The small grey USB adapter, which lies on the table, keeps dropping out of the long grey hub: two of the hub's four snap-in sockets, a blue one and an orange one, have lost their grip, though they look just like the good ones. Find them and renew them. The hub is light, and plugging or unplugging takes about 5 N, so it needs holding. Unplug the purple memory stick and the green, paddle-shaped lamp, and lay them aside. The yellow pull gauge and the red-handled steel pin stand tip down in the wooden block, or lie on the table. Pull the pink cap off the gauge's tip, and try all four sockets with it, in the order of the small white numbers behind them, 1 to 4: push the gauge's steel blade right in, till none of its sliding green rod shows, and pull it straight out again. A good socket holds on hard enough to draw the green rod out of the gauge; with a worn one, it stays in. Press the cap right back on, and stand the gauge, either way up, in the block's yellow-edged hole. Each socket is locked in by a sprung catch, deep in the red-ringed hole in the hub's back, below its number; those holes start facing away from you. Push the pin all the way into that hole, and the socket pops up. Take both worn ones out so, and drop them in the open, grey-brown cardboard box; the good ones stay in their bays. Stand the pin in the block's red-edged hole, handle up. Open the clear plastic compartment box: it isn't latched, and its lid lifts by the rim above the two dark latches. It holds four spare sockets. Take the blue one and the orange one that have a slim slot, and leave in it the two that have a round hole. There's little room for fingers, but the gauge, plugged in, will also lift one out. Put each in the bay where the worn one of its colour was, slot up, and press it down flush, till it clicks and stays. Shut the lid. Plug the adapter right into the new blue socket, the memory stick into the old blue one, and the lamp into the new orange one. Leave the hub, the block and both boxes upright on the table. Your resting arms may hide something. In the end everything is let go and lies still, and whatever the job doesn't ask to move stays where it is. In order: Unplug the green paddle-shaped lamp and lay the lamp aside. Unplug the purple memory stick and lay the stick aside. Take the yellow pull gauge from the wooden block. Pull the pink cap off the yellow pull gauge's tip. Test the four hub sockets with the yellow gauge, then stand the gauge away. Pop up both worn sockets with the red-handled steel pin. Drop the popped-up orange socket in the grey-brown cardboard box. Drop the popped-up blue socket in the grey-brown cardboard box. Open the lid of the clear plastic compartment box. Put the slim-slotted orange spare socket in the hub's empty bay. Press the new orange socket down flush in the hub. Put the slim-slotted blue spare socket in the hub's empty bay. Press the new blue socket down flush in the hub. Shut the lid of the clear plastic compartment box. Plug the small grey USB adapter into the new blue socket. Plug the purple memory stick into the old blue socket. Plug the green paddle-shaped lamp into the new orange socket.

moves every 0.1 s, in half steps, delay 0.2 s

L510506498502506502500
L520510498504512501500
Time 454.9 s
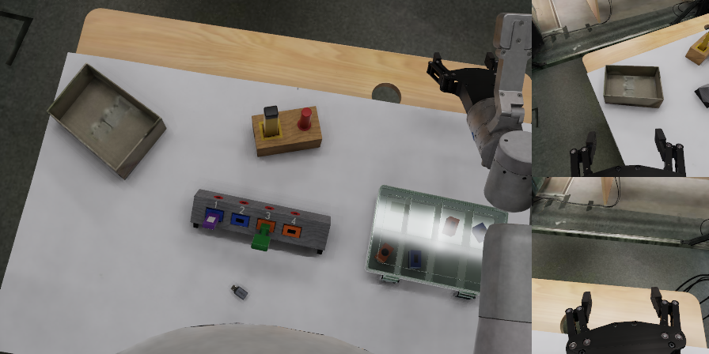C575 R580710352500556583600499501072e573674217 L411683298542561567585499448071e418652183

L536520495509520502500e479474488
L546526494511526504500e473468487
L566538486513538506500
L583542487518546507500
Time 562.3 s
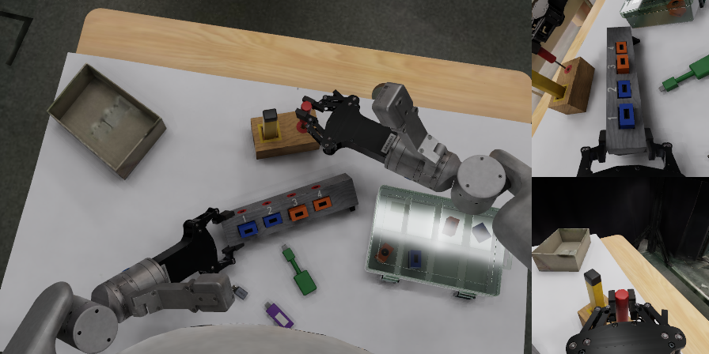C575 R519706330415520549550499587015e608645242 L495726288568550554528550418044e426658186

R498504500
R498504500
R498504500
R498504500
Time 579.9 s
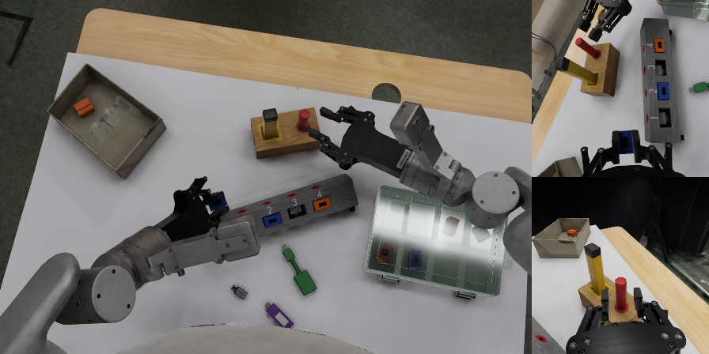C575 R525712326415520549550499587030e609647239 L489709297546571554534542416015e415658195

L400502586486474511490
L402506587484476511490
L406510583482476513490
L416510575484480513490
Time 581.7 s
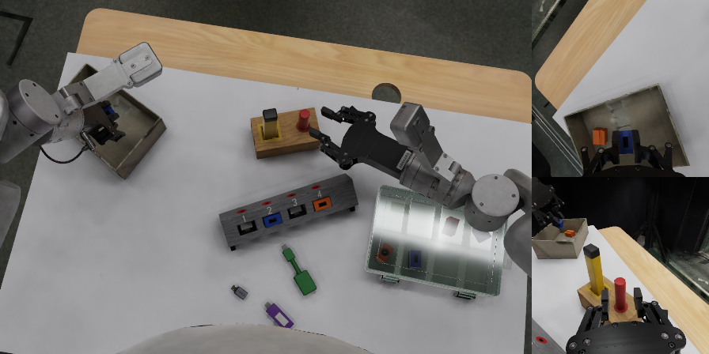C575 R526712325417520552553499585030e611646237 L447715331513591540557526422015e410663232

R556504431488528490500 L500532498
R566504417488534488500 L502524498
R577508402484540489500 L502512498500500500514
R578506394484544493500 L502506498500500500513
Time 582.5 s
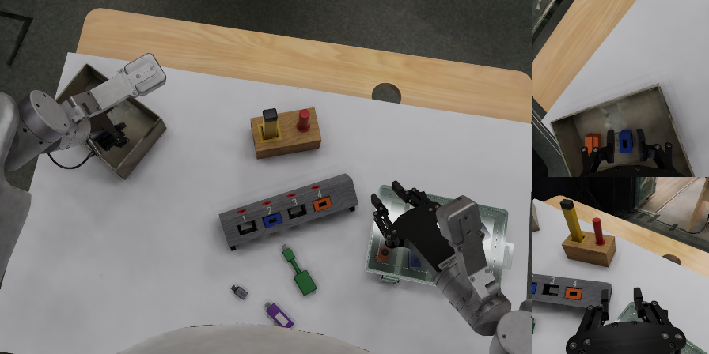C575 R551712297455539580587501549030e627629211 L447722331513591540556526422026e413665230

R580520394488546500493e504480455 L500490500
R580524394488546500500e499490462 L498480500
R570532406488540500500 L498468500
R561534424488534500500 L498462502
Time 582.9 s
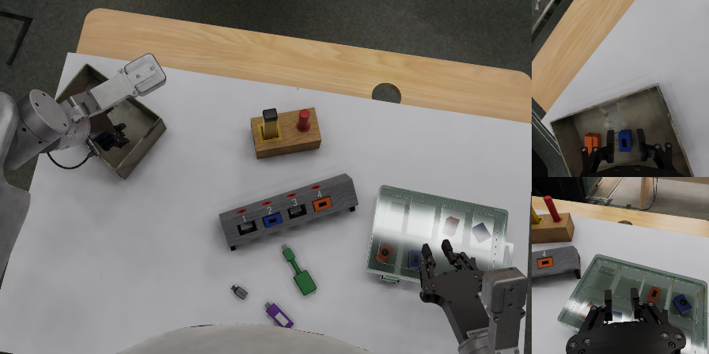C575 R569714278483544588599503517022e629623202 L447721331514591539556525421026e412664230

R558538440489530498500 L500468502
R557542447491528496500 L500474502
R548542461493522495500 L500486502
R538540473493518497500 L499494504
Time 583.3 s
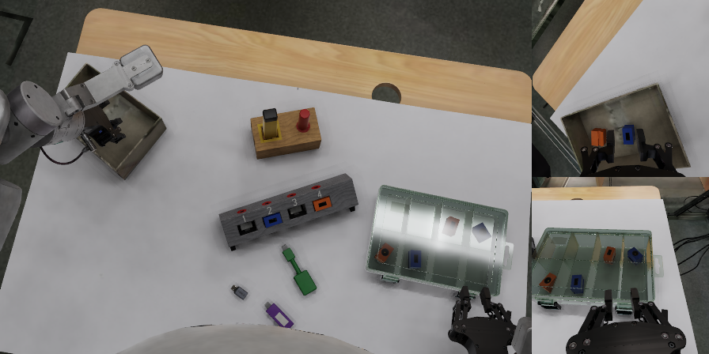C575 R583720264506550586600502492022e629624198 L447715331514591539556525421026e410663231

R528530485494512499500
R519520490496508499500
R508510497
R502504500
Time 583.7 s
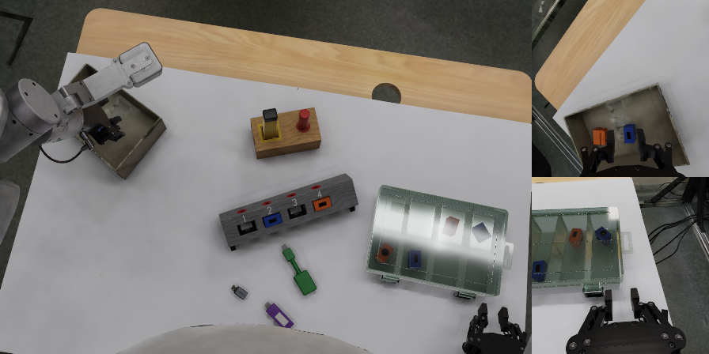C575 R590727259517554582598500480022e627627198 L447714331514591539556526421026e410662232

hold
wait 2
R501508508
R503518516
R500518520
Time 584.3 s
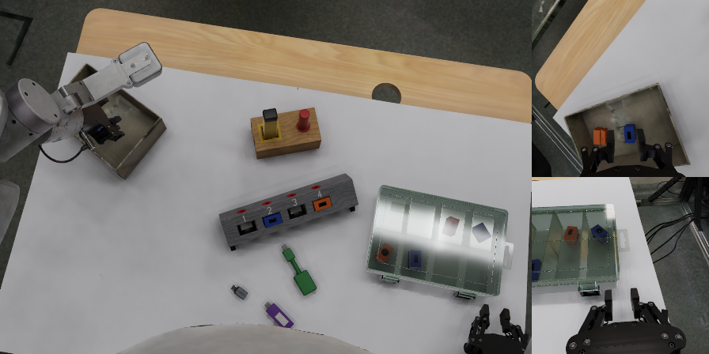C575 R591728259518554582598499479022e627628198 L447714331514591539556526421026e410662232

R500514520
R501508516
R501502514
R500496510
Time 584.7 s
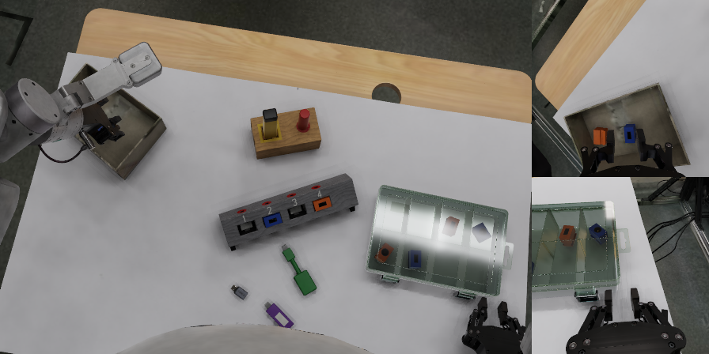C575 R592731262518554582598499479022e626630199 L447714331514591539556526421026e410662232

R499494508
R499490504
R501488504
R501486504
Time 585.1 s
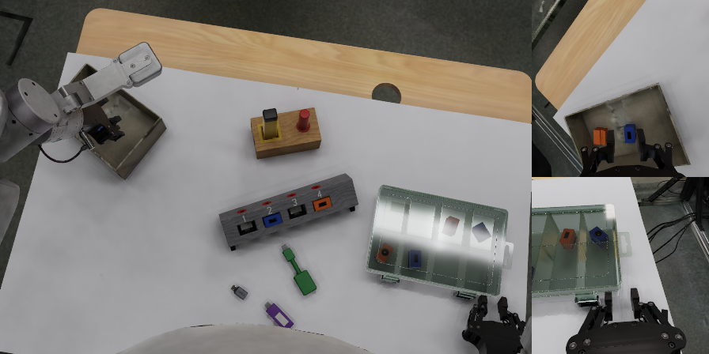C575 R592731263518554582598499479022e627630199 L447714331514591539556526421026e410662232

R503486504
R503484504
R503484504
R501486506
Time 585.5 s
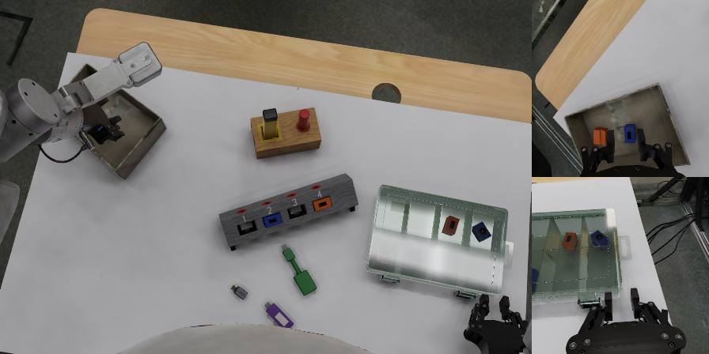C575 R592728263518555582598500479022e627628199 L447714331514591539556526421026e410662232

R502486510504500499500
R503486514506500499500
R503488514506500499500
R505480517513500495500
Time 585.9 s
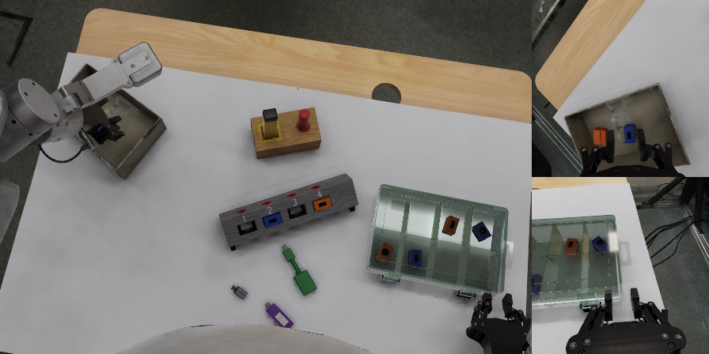C575 R592726264518554583598500479022e628627199 L447714331514591539556526421026e410662232

R506474519519500494500
R505464526528500495500
R504450534535500493500
R508444543543500492500
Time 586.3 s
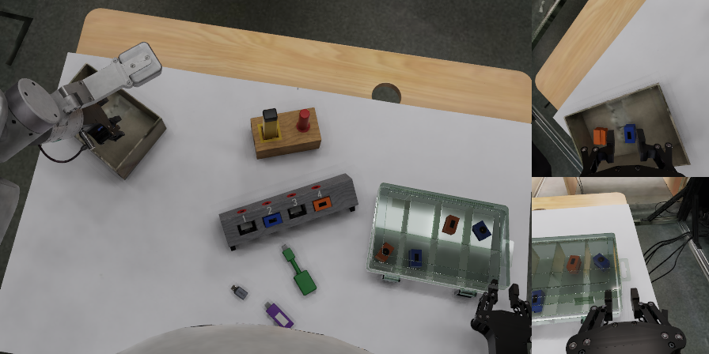C575 R593721268519543588598499479022e627629199 L447714331514591539556526421027e410662232

R509442549547500491500e475544476
R512450555545500490500e468552471
R515462548541502490500
R510474545535502493500
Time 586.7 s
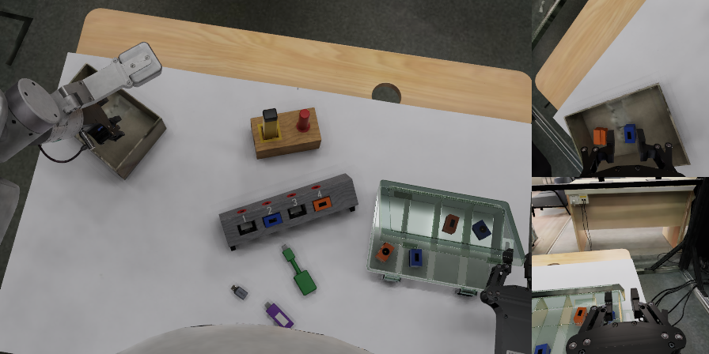C575 R595707279520511597598499480022e624635197 L447714331514591539556526421027e410662232

R508480543529502495500
R506482533522502496500e468538482
R504484524514502497500e473528475
R500498502506502499495
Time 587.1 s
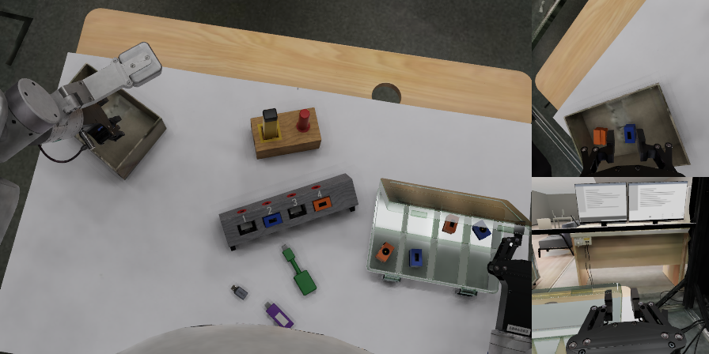C575 R597701288520487597598499480022e618644195 L447714331514591539556526421027e410662232

R498504498502500500495
R500504498500500500495
R500500500500500500495
R500500500500500500495
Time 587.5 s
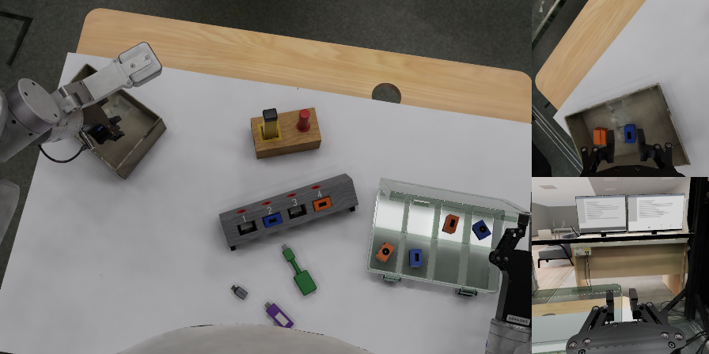C575 R597700290521482596598499479019e615647192 L447714331514591539556526421027e410662232

R500500500500500500495
R500500500500500500495
R500500500500500500495
R500500500500500500495
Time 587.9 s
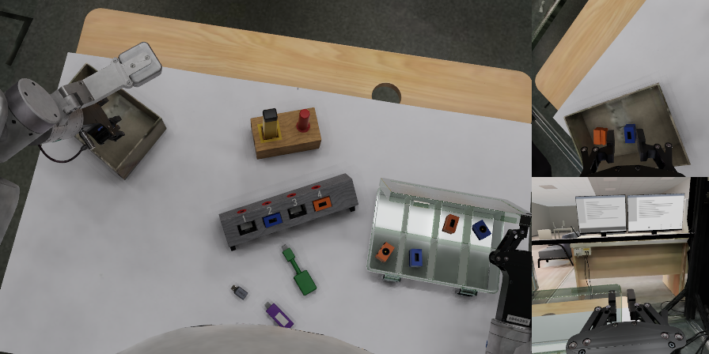C575 R597700290521482596598499479013e615647192 L447714331514591539556526421027e410662232

R500500500500500500495
R500500500500500500495
hold
hold
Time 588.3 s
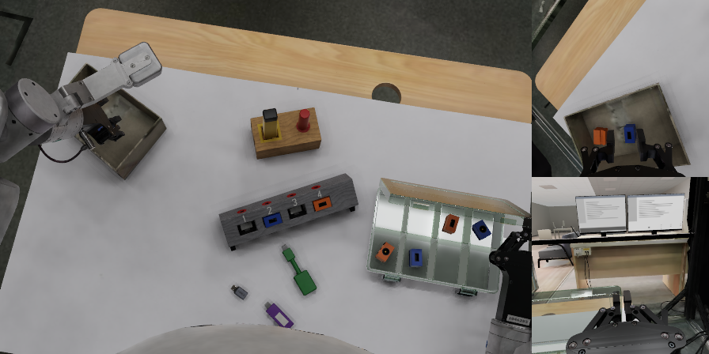C575 R597700290521482596598499479004e615647192 L447714331514591539556526421027e410662232

hold
hold
R500500500500500500508
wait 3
R501494508492500501500
R503490516485500505500
R506486531471498505500
R508486543463498507500e547428510
